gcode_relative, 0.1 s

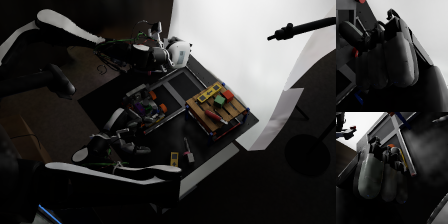R 316 -99 106, 55 -44 -71, -69 -72 -9, 86, tips 32 127 72, 34 14 80, 23 74 6, 39 72 -7, 54 70 -20. L 561 102 154, 0 44 -90, 85 -48 -23, 18, tips 36 -96 73, 35 -51 75, 19 -74 13, 34 -73 -1, 48 -73 -14. Camera 27 -540 1142, 33 39 -86, 76 -65 0

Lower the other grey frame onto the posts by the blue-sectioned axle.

T1 G91 G1 X-6.0 Y10.1 Z-6.5 A-1.5 B-2.9 C1.9 S92.2
T2 G91 G1 X-15.6 Y-13.2 Z-1.1 A3.8 B4.1 C-4.0 S0.0
